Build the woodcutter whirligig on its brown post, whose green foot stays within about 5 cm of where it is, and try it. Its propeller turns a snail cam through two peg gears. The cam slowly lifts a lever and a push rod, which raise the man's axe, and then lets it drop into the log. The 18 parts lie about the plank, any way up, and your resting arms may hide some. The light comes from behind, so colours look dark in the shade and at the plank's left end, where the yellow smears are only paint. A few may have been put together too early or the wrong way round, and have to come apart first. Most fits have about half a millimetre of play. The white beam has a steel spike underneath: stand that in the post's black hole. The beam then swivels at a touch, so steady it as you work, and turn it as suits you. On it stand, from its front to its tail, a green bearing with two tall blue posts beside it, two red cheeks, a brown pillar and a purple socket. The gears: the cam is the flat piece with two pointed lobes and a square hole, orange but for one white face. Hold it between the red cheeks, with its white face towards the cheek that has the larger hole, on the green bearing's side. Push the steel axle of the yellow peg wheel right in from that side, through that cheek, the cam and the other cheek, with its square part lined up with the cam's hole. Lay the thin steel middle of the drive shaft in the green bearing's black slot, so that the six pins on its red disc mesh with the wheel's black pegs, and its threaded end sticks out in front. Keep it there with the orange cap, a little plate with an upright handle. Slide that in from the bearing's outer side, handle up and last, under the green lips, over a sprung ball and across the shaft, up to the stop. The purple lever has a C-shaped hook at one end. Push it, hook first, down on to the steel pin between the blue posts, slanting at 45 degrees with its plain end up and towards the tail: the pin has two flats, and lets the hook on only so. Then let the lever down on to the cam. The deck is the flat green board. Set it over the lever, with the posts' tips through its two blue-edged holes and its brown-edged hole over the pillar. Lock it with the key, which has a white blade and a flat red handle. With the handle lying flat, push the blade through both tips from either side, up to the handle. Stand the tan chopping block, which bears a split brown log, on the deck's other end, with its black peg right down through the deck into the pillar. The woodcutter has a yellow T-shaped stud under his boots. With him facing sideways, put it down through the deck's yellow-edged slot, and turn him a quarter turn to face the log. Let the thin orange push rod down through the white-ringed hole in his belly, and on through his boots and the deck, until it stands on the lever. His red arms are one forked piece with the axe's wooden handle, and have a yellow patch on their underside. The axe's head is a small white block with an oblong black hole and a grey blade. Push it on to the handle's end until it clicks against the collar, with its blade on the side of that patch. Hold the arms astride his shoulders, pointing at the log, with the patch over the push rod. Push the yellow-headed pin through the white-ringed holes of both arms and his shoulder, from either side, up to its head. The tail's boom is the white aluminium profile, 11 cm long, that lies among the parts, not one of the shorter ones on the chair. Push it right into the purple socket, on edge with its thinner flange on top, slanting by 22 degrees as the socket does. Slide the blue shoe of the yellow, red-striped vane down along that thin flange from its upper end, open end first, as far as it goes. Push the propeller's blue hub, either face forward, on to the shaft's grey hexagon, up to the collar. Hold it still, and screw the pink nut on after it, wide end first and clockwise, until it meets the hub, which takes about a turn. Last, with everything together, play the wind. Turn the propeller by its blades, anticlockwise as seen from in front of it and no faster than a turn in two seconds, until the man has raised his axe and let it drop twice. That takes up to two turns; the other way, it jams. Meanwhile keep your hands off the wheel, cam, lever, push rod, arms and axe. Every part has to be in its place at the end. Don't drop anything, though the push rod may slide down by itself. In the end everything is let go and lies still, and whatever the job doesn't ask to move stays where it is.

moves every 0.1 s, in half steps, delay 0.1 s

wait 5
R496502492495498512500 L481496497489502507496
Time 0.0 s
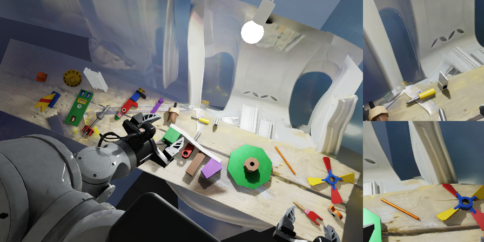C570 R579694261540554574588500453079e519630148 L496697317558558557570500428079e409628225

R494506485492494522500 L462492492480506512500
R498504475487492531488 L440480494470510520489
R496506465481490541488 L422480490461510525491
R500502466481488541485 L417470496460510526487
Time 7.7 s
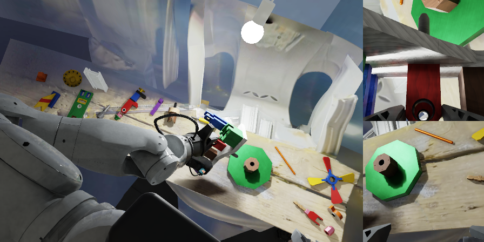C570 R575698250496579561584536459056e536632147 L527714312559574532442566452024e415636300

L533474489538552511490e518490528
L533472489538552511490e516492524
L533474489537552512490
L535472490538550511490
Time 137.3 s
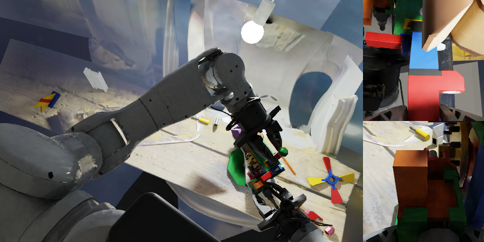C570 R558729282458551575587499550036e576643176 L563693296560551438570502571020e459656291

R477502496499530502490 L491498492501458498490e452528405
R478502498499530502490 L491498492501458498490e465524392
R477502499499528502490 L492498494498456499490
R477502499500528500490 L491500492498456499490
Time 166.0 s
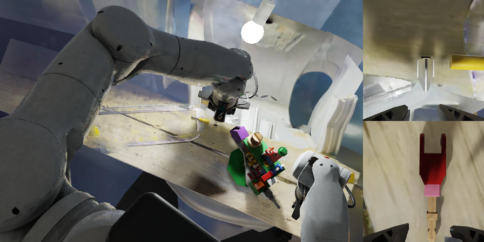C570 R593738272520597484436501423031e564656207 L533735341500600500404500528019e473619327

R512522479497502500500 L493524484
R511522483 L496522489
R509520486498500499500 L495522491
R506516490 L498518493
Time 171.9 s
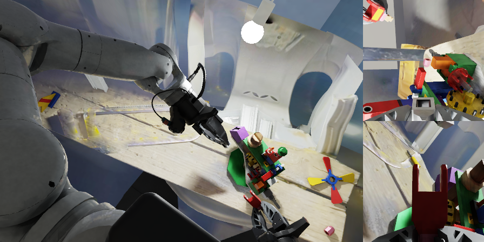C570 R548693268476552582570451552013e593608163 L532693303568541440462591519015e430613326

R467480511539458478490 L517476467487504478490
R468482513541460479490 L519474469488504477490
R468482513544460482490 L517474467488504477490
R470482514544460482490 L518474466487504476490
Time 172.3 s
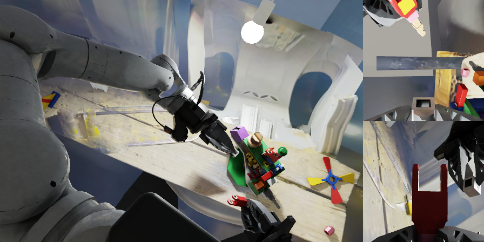C570 R539689270455532583543426552013e592613164 L536687296572523435479597511015e432617326

R473482514544460482490e481550507 L517476467488504477490
R472480515545460483490e478554513 L514478468488502480490
R474480515547462485490 L509480471490502484490
R473480517545462483490 L503486471492502485490
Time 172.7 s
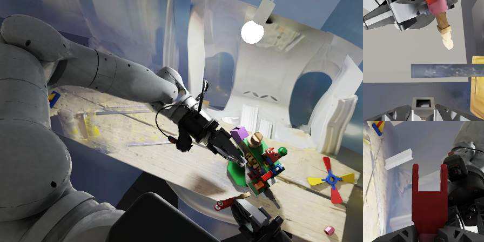C570 R531685271433513573519408534013e589622167 L539681289573505432495600503015e436621325

R476478519545462483490 L495492478496502492490
R473476519547460485490 L488500480
R480484517536470488490 L487498487
R487488515526480491490 L491500489
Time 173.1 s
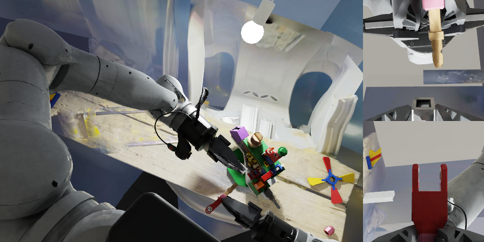C570 R525681273416501553502400505013e587631174 L538680285572500431500600500015e436623324

R494494508512490495490 L495500496
R500496506
R503498503
R503498503
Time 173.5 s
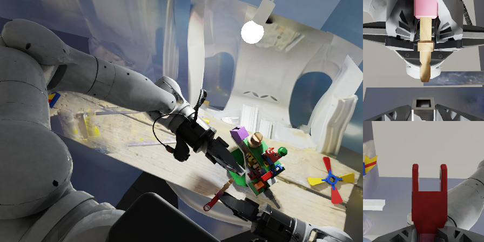C570 R523680274412500548499400497013e587634178 L537680284572500431500600500015e435623324

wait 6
L495500496
L492500494501498498490
L494500495
L492500494
L492500491
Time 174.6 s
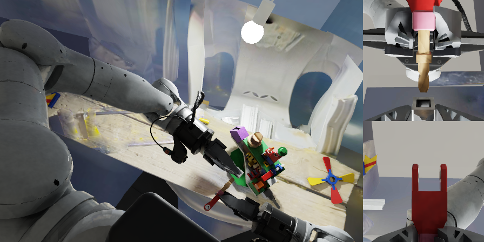C570 R524680274412500548499400497013e587634178 L536680283573500431501600501015e433622323

L494502492
L494500492
L492500494
L491502489
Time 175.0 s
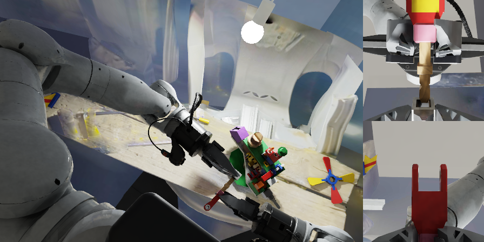C570 R524680274412500548499400497013e587634178 L534679282573500431501600501015e432622323

L491502489
L491502489
L489502488
L486502486
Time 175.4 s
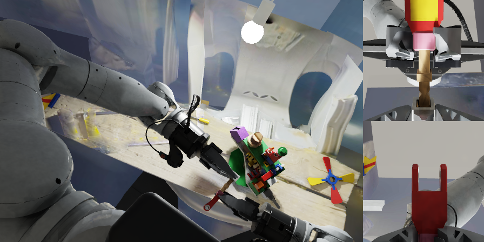C570 R523679274412499547499400497013e587634178 L533679281573500432501600501015e431622323

L487502484
R504502501 L486502483
R506502502 L483504480
L489502488
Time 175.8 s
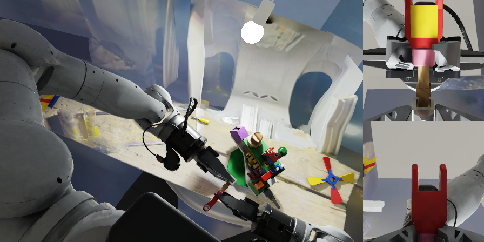C570 R523679274412499547499400497013e587634178 L531679279573500432501600501015e430621322

L492502491
L497502495
hold
hold
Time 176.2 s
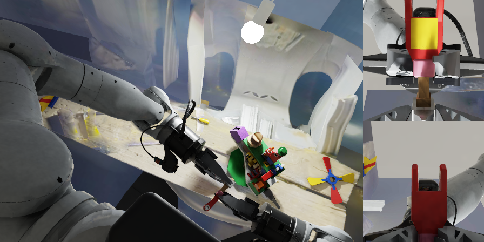C570 R523679274412499547499400497014e587634178 L530680278573500431501600501015e429621322

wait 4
L497502497500500500516
L497502497500500500516
L497502497500500500513
R496500499
R496500499
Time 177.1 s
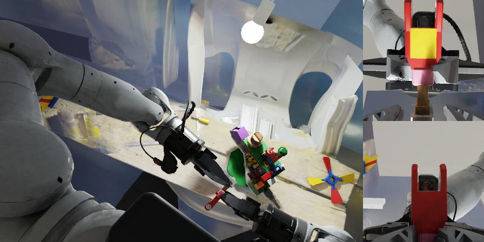C570 R524680274412500548499400497014e587634178 L530680277573500431501600501029e429621322

R496500499
R496500499
R496500499 L490498512
L476498522
L461502546505500504500
L453502562509502505500
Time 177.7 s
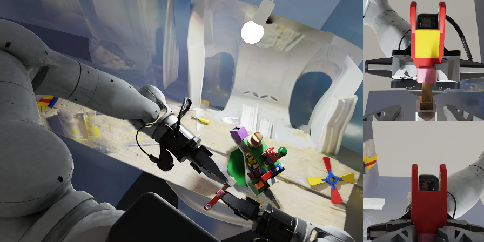C570 R524680274412500548499400497014e587634178 L526679280572500431501600501029e427619322

L461492590532506511500
L470486608551512517500
L482472618559516513500
L486474613561516515500
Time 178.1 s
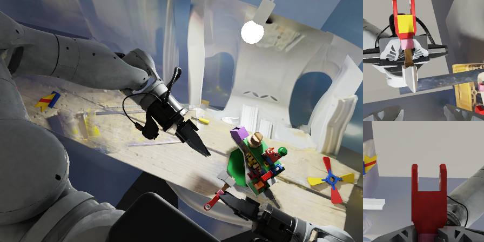C570 R524680274412500548499400497014e587634178 L518679297566525429492596526029e421609323

L494492604560520516500
L500508594558524518500
L512536576554528522500
L520556564552530522500
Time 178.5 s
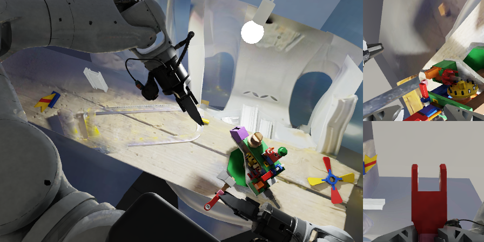C570 R524680274412500548499400497014e587634178 L515681316548562438487575565029e423602326

L531580544546534526500
L533596535544536529500
L537604528544538529500
L534606528544538529500
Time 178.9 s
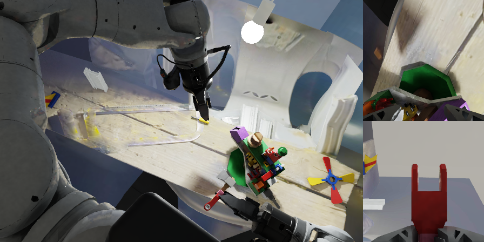C570 R524680274412500548499400497014e587634178 L520699325520587455496547588029e442603332

L533606525542538530500
L533608525542536530500
L532610527542536530500
L529610527544538532500e661542439
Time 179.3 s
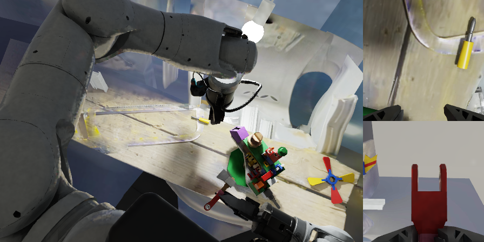C570 R524680274412500548499400497014e587634178 L527720331492598483515518597029e469609331

L523586522533528525500e629536436
L516560521526520519500
L503530521515510510500
L502510504
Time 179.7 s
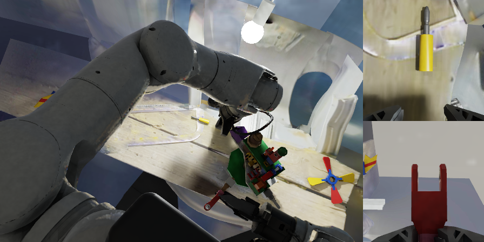C570 R524680274412500548499400497014e587634178 L532736334475597507532501595029e491617320

L499498507
L502498504
L503498503
L503498503
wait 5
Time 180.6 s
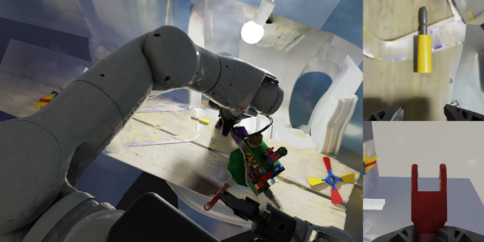C570 R524680274412500548499400497014e587634178 L532736335474596508533500595029e492618319

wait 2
L485514506
L470524511
L465524510
L474522507
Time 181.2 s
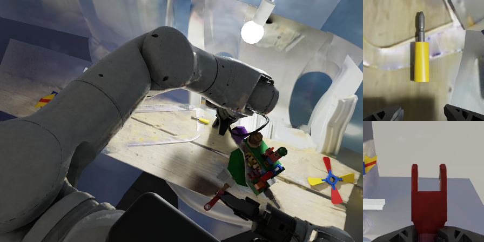C570 R524680274412500548499400497014e587634178 L529739337475596509533500595029e491619319

L482522503
L481520505e501500498
L483516504e504496498
L489512507
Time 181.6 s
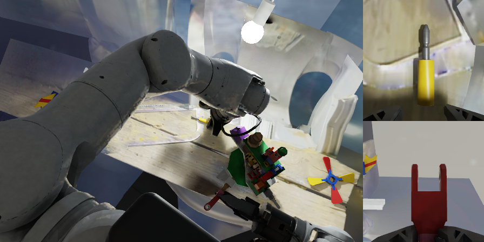C570 R524680274412500548499400497014e587634178 L525743337475596508532501595029e490620319

L493512505
L494516500
L494516498
L496514499
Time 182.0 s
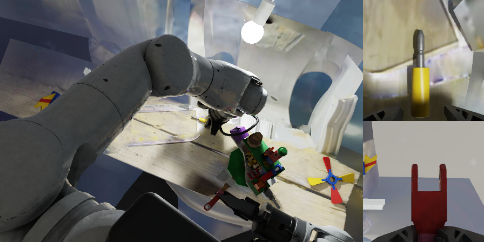C570 R524680274412500548499400497014e587634178 L524745338475596509532500595029e491621318

L496508499
L497504497e506494500
L498502499500500497471e504492501
L499500502501500498471
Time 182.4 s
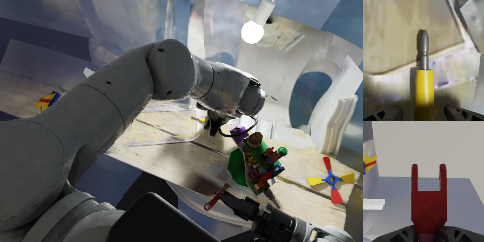C570 R524680274412500548499400497014e587634178 L524746338475597508532500595023e492622317

L496500499500500500484
L497502497499500502489
L497502497499500502489
L500500500500500500489
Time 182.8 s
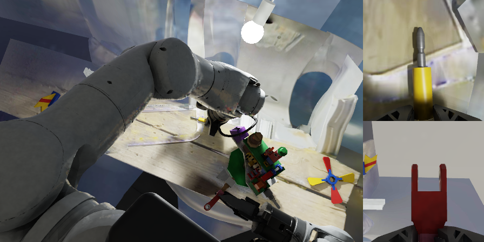C570 R524680274412500548499400497014e587634178 L524746338475597508532500595012e492621317

hold
hold
L497502497
L497502497
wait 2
L498484499
L498468499
L505446494497484497490
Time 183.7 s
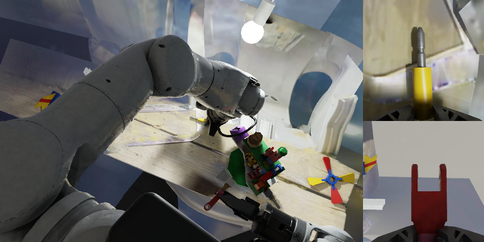C570 R524680274412500548499400497014e587634178 L524744338475596509532500595012e491620319

L507434485494468495490
L512444479489452491490
L514462470486440488490e463478526
R513490522505494473490 L513474466485436487490e462486520
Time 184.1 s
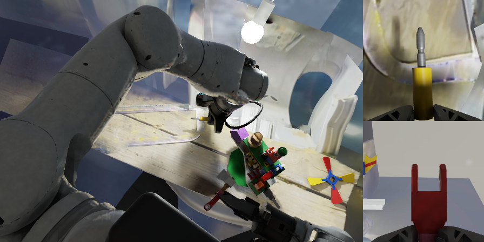C570 R524680274412500548499400497014e588633178 L525734334478598497505505600012e484613326

R526482543509490445490e538462514 L508476475488440490490
R538462561517490436490 L508476475486438491490
R535462558517490436490 L511476465485438490490
R533466557516486438490 L511476465484438491490e457484517
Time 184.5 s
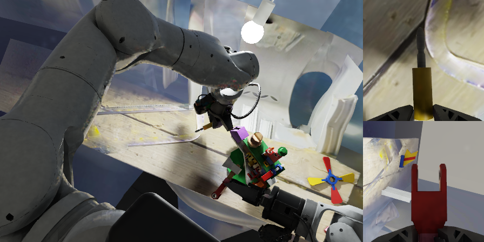C570 R528678282415530543463407491014e593629181 L527729329491598480460515591012e474612329

R535468558513484438490 L510476466482440493490e463478513
R534474562513482438490 L505474475483442499490
R533478564512478439490e530482583 L503476474479440500490
R533486564510476441490e539458603 L509474471476440501490
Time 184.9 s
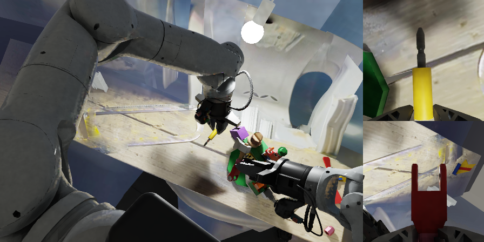C570 R535675292431563536428434479014e597626192 L529724322507594467426527561012e465610332

R534492562506472440490 L507476470475442502490
R537502562500468440490 L509476468472444505490
R539508562499466439490 L509476468471444507490
R547514563497466438490 L507476470467446509490
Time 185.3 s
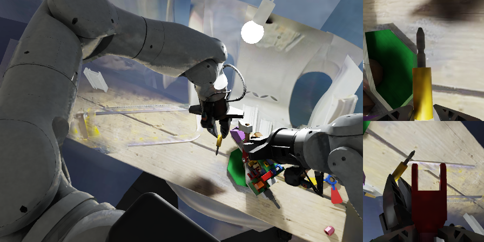C570 R541676304456586526414467461014e604612215 L531718316522587455407533518012e458610333

R544514560496466439490 L506476468465448510490
R547518531497476453490 L508478472464450512490
R547522503500484469490 L507476470460450511490e464524490
R530520489499492486490e494458513 L506478471457452514490e463526488
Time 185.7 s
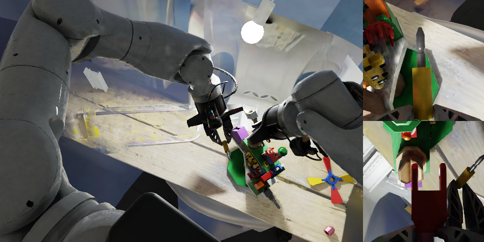C570 R550680312485597518417497444014e602593236 L533713310535576445407524474012e452612332

R511508491e495458512 L507478470456454515490
R510498498 L510478472457456517490
L505478473456458518490
Re493470512 L506476468452460520490
